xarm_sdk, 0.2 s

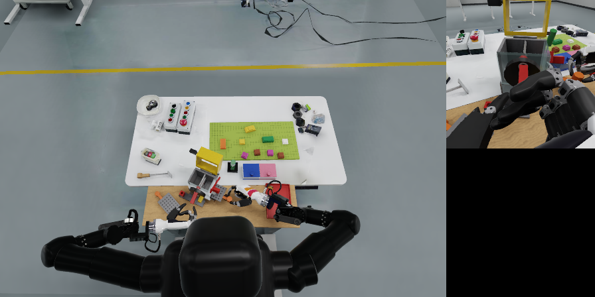R 290 -53 117, -33 93 -18, 94 34 6, 23, tips -71 113 181, -80 166 200, -69 120 145, -87 120 134, -108 124 126. L 247 124 180, 85 -33 -42, -36 -93 1, 32, tips -1 139 171, 4 195 183, 17 143 132, 32 153 122, 53 161 116. Camera 17 -17 1193, 45 -1 -89, -1 -100 0
right.set_servo_cartesian([290.0, -53.2, 117.3, 160.2, -79.2, 129.4])
right.set_gripper_position(207)
right.move_thumb(-70.6, 112.7, 180.8)
right.move_index(-79.8, 166.0, 200.1)
right.move_middle(-69.1, 119.9, 144.6)
right.move_ring(-87.2, 119.6, 134.3)
right.move_little(-107.9, 124.0, 126.4)
left.set_servo_cartesian([246.7, 123.7, 179.8, 178.8, -65.1, -19.9])
left.set_gripper_position(292)
left.move_thumb(-0.8, 139.0, 171.3)
left.move_index(4.3, 195.4, 183.3)
left.move_middle(16.6, 143.5, 131.7)
left.move_ring(32.3, 152.7, 122.2)
left.move_little(53.1, 161.1, 115.9)

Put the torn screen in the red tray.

right.set_servo_cartesian([278.7, -78.3, 118.3, 160.1, -79.3, 129.5])
right.set_gripper_position(62)
right.move_thumb(-70.7, 112.3, 180.8)
right.move_index(-79.9, 166.6, 200.2)
left.set_servo_cartesian([246.7, 123.7, 179.8, 179.0, -65.1, -20.0])
left.set_gripper_position(330)
left.move_thumb(-0.8, 139.1, 171.3)
left.move_index(4.4, 195.2, 183.3)
